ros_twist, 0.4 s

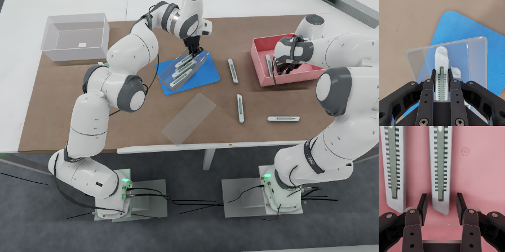R 517 -476 22, -1 -1 -100, 16 -99 1, 41. L 635 -9 55, 0 0 -100, -78 -62 0, 22. Camera -156 20 1026, 37 0 -93, -4 -100 -2

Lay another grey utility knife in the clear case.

right_twist: {linear: {x: 0.000, y: 0.001, z: 0.000}, angular: {x: 0.00, y: 0.00, z: 0.00}}
right_gripper: {position: 0.041}
left_twist: {linear: {x: -0.002, y: 0.000, z: 0.001}, angular: {x: 0.00, y: 0.00, z: 0.00}}
left_gripper: {position: 0.000}
